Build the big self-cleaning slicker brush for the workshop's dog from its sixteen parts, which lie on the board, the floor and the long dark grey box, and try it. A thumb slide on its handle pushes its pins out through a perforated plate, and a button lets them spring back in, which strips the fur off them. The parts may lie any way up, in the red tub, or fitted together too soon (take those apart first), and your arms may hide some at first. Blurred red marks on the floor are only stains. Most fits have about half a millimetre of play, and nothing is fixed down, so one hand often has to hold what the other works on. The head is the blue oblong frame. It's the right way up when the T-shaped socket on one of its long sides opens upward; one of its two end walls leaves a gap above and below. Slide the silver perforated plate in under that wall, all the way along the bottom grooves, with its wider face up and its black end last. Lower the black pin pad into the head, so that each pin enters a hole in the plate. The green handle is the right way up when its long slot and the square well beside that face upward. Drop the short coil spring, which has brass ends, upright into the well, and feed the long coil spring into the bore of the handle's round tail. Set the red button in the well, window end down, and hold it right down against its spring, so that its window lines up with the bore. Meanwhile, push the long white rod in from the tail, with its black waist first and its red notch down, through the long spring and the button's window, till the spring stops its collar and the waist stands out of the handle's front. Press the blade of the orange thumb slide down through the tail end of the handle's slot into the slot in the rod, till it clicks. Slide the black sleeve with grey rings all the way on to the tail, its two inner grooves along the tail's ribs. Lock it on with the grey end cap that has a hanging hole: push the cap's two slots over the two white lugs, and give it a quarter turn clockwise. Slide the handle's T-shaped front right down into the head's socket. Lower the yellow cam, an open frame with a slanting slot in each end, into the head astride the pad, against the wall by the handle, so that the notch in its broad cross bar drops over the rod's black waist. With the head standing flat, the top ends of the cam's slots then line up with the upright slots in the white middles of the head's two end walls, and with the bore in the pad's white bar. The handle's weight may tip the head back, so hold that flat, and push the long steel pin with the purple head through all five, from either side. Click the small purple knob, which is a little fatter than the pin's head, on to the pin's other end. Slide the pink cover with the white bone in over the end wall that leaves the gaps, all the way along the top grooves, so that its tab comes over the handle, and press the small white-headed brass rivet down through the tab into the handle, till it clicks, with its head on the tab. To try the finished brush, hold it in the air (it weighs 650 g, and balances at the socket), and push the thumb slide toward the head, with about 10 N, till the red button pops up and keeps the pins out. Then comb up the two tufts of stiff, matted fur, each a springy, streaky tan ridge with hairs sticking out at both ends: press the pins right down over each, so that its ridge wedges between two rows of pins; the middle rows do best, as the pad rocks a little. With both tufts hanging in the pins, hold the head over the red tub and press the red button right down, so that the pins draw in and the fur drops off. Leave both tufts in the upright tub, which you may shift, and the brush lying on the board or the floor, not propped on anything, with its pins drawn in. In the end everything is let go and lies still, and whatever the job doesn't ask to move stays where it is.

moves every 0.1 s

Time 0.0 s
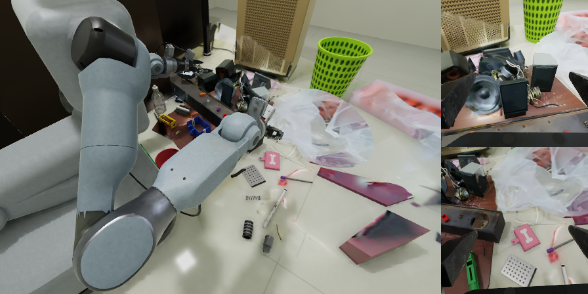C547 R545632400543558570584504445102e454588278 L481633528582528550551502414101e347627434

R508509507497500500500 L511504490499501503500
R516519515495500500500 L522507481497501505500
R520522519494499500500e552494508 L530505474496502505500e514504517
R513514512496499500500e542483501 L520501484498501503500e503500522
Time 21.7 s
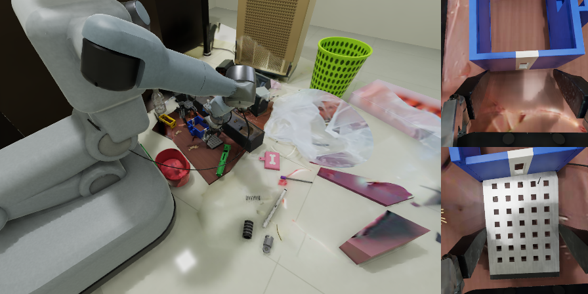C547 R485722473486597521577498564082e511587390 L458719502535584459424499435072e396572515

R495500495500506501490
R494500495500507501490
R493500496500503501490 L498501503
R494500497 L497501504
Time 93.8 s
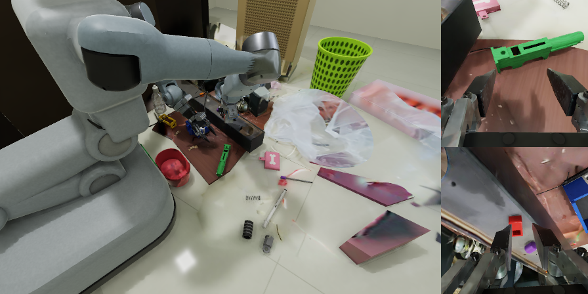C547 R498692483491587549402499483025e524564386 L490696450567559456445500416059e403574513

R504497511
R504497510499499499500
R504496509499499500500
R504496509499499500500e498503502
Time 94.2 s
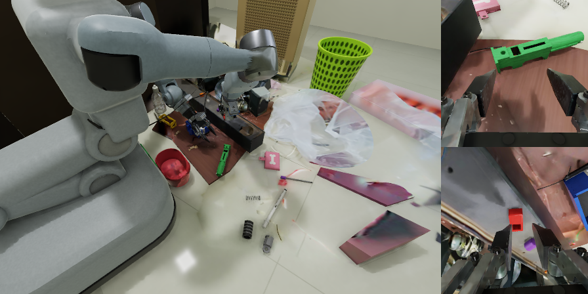C547 R499692486490588547402499480025e522564389 L490696450567559456445500416059e403574513

R505496509e498505501
R502497508499499500500
R501499504
R503499503
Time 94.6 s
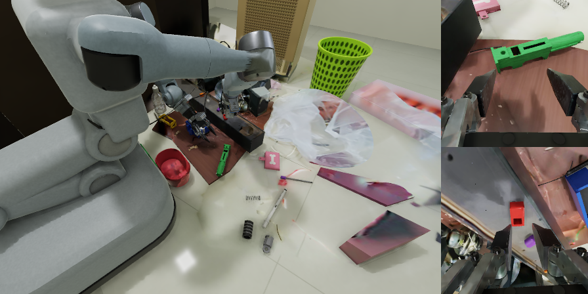C547 R498691488489588546402499479025e521564390 L490696450567559456445500416059e403574513

R504499501
R503499501
R502499500
R502499500
R502499500
R502499500
R502499500
R502499500
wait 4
R500505502501500500506
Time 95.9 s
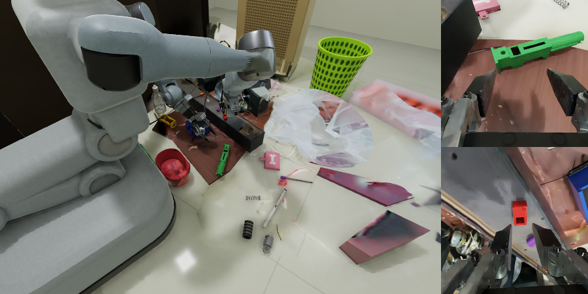C547 R499691489490588546402499479026e521564390 L490696450567559456445500416059e403574513

R500509504501500500506
R499511504
R498507503
R499506503e498512497
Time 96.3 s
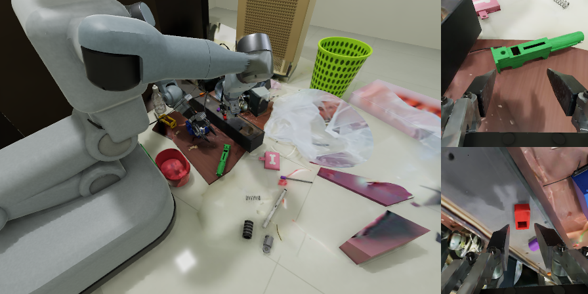C547 R500694490490588546402500479031e520567391 L490696450567559456445500416059e403574513

R498506504e498514496
R498507504
R499507504
R499506504
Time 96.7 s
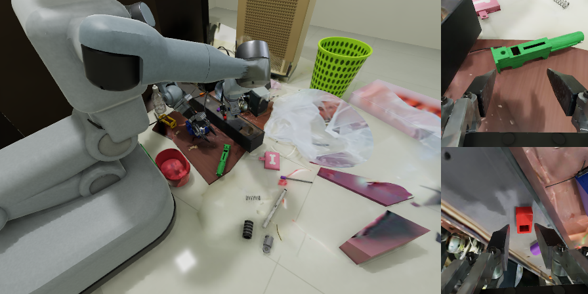C547 R500696491490588546402500479031e519571391 L490696450567559456445500416059e403574513

R497503503
R498501502e500505497
R498501501e500505496
hold
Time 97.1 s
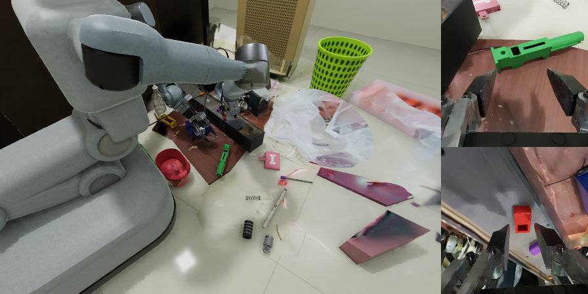C547 R499697491490588546402500479031e519572391 L490696450567559456445500416059e403574513

hold
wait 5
R500503500
R500506500
R499505501
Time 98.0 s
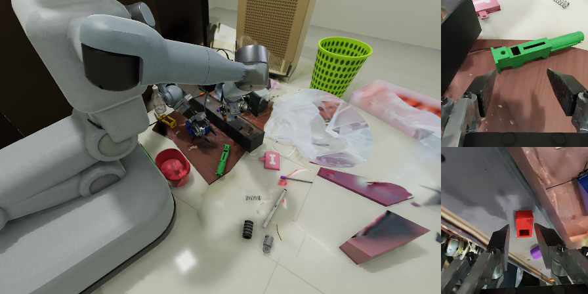C547 R500698491490588546402500479031e518573390 L490696450567559456445500416059e403574513

R498505501
R498506501e497510498
R498505501e497510497
R498502501
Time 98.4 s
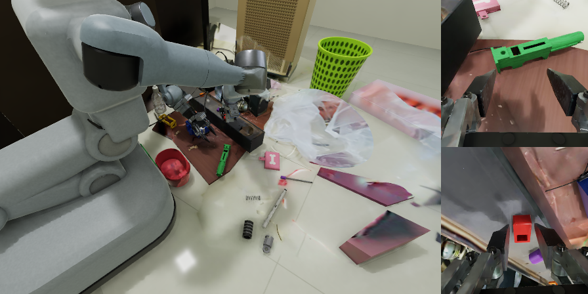C547 R499700491489588546402500479031e518576390 L490696450567559456445500416059e403574513

hold
R501500500499501500469
R500500500499501500469
R499499501500500500481
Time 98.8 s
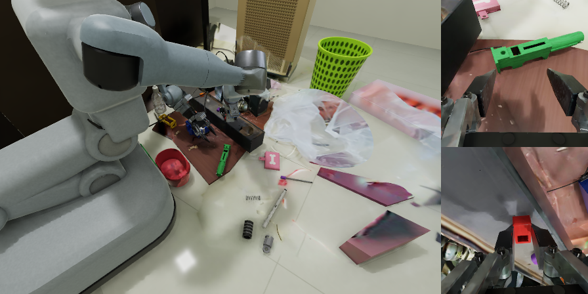C547 R500700491490588546402499480020e518576390 L490696450567559456445500416059e403574513

R498500501500499501481
R498500501500500501481
hold
R499500501
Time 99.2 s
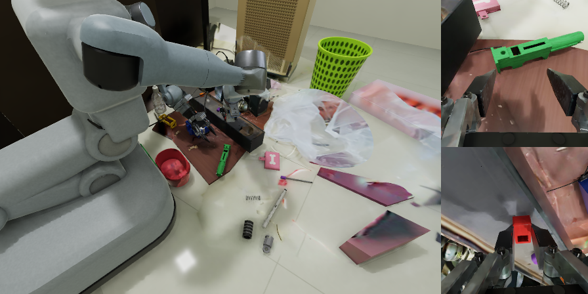C547 R500700491489588546402499480020e518576390 L490696450567559456445500416059e403574513

R498500501
R498500501
R498500501
R498500501
R498500501
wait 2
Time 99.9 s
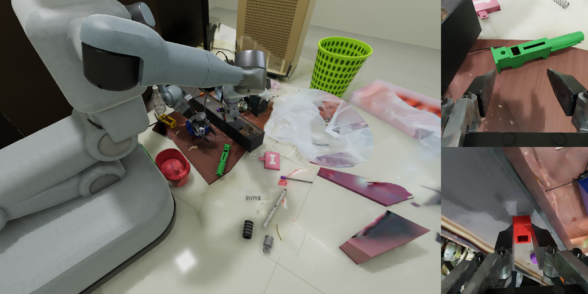C547 R499700491489588546402499480020e518576390 L490696450567559456445500416059e403574513

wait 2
R500492500
R500484500
R501472499501501504490
R502466497502503507490
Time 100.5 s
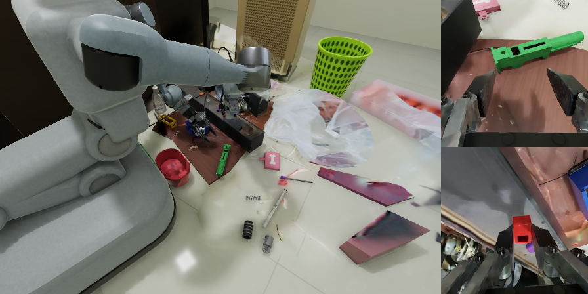C547 R498693491486588546402495481020e520573387 L490696450567559456445500416059e403574513

R503477494503506512490
R499491493503507516490
R501500490502509517490
R503502490501509516490
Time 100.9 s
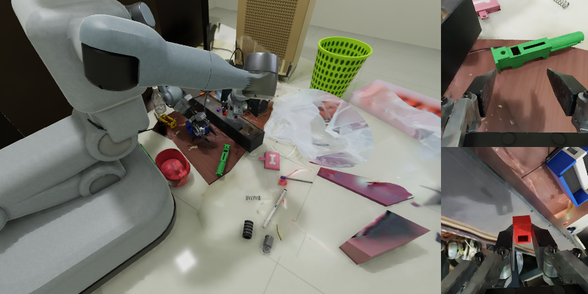C547 R497688488472582551404473491020e523574379 L490696450567559456445500416059e403574513

R504502490501509516490
R504501491502510516490
R505502490501510516490
R503502489501510516490
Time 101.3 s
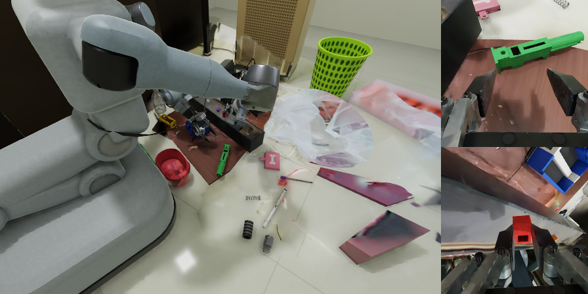C547 R497688485461573556412452501020e523578374 L490696450567559456445500416059e403574513

R504502490501510515490
R504503489500510516490
R503503489500511516490
R504503489500511515490
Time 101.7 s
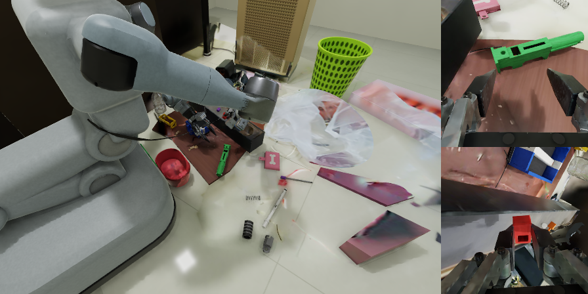C547 R497687482454562563427433513020e521584369 L490696450567559456445500416059e403574513

R503504488500510515490
R503503489500511515490
R504503488499511516490
R502503488499511516490
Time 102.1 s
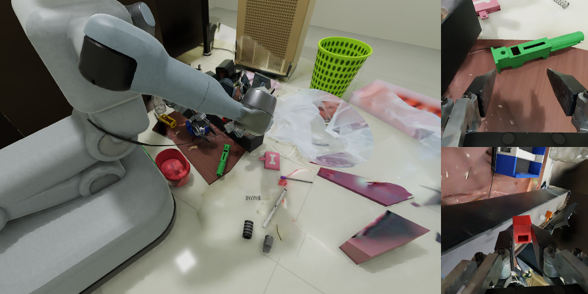C547 R498687478450550571450417524020e519590363 L490696450567559456445500416059e403574513

R503503489499511515490
R502503487498511515490
R503503488498512515490
R502502488498511515490
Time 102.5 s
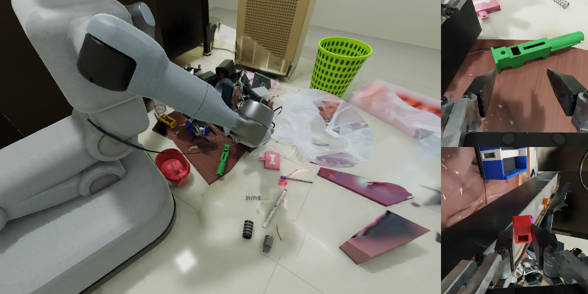C547 R499687475452541577472409531020e516595358 L490696450567559456445500416059e403574513

R501503488498511514490
R503503488498512514490
R500502488498511515490
R498502489498511515490e498503488
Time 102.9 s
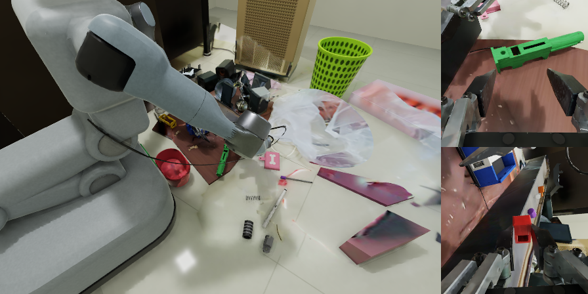C547 R500687471457534584498407537020e514599352 L490696450567559456445500416059e403574513

R499501489498511515490e499501488
R498503486497510514490
R499503486497511514490
R498502488497511514490
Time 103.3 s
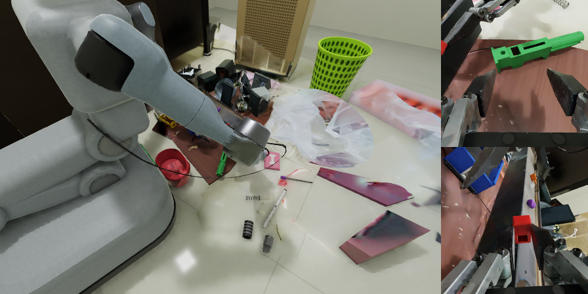C547 R502688467467528590528412538020e512600345 L490696450567559456445500416059e403574513

R498501489497511515490
R498500489497511515490
R498501488497511514490
R498501488497512514490
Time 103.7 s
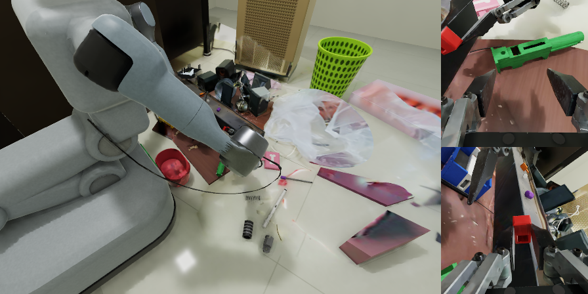C547 R503688463477526594553422535020e510601338 L490696450567559456445500416059e403574513

R499501488497512514490
R498501488497511514490e498498486
R499501488497511514490
R497502488496511514490
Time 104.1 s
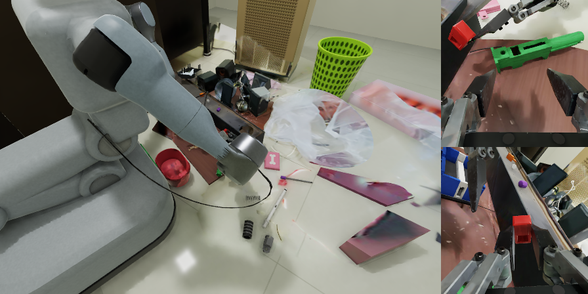C547 R505689458488527596573438527020e509601332 L490696450567559456445500416059e403574513

R497502487496512514490
R498500488497512514490
R498500488497511514490
R498501488496511513490
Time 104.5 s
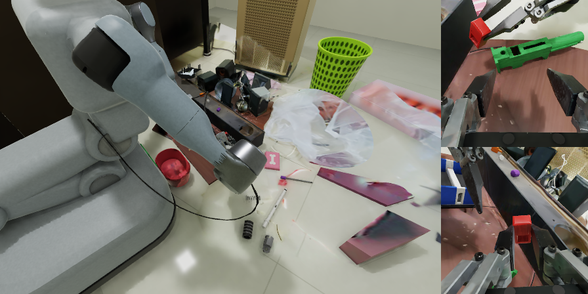C547 R505691453500531595588456515020e507600326 L490696450567559456445500416059e403574513

R499500488496512513490
R497500488497512514490e492500482
R497500488497511514490e491500483
R499501487497512514490
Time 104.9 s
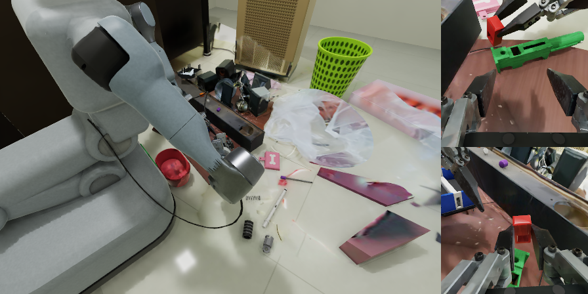C547 R506692448508537593596473502020e504599320 L490696450567559456445500416059e403574513

R500500488497512513490
R498500488497512513490
R499501487497512514490
R499502487497512513490
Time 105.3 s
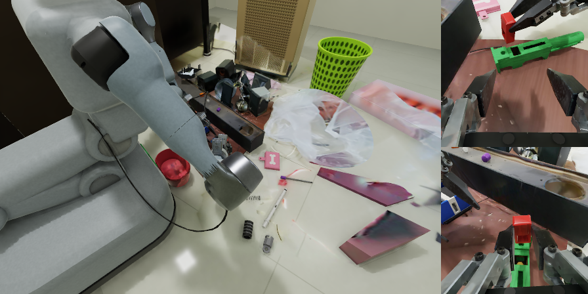C547 R507694443517544588599493485020e503598315 L490696450567559456445500416059e403574513

R499500492498507507490
R498503497500502503490
R501506498500502502490
R502509498
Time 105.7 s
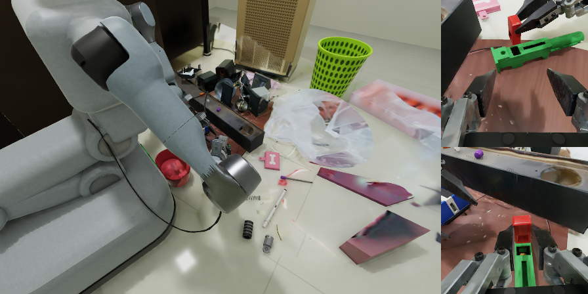C547 R506697440520546586597500477020e502599314 L490696450567559456445500416059e403574513

R500507499
R501507499499501501490
R501507499
R501506499500501501490
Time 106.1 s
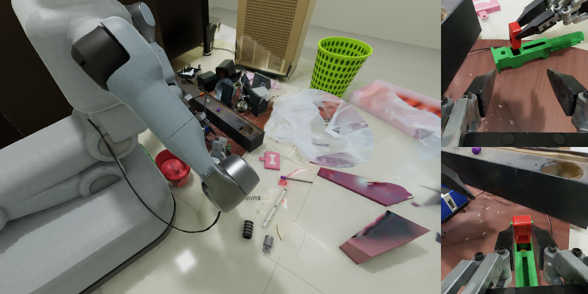C547 R506699440520547586597502476020e501600315 L490696450567559456445500416059e403574513

R501504499e495504498
hold
hold
hold
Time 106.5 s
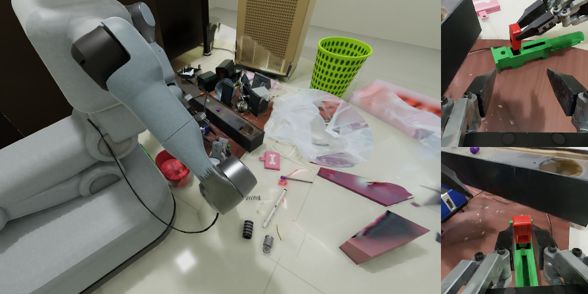C547 R507700439521547586597502475020e500601315 L490696450567559456445500416059e403574513

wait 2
R500502500
R500505499
R500506499
R500506499
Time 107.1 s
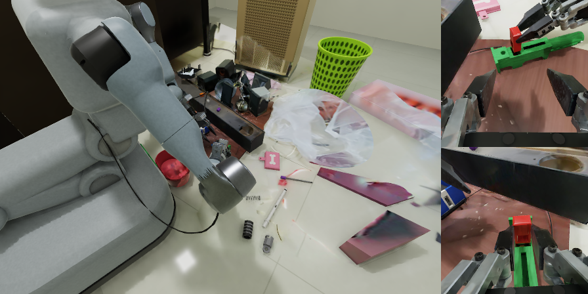C547 R507702439521547586597502476020e499602315 L490696450567559456445500416059e403574513

R500504500
hold
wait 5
R499501500
R499503500
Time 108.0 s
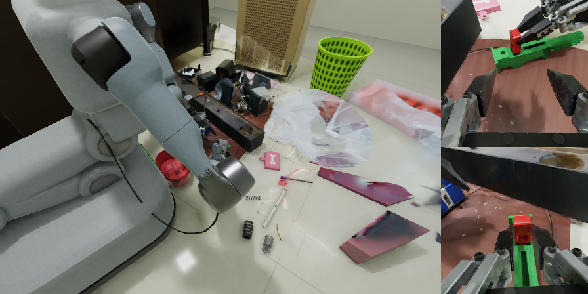C547 R507703439521547586597502476020e499602316 L490696450567559456445500416059e403574513

R499504500
R500504500
R500504500
R500504500
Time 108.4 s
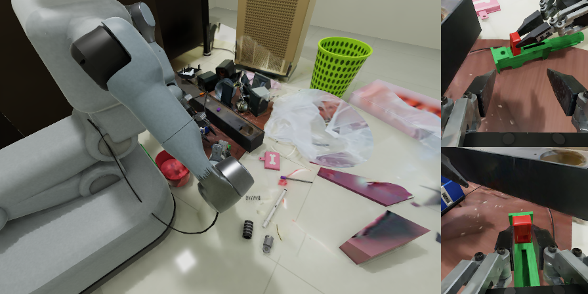C547 R506704440521547586597502476020e498603316 L490696450567559456445500416059e403574513

R500502499
hold
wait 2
R500503500
R500505500
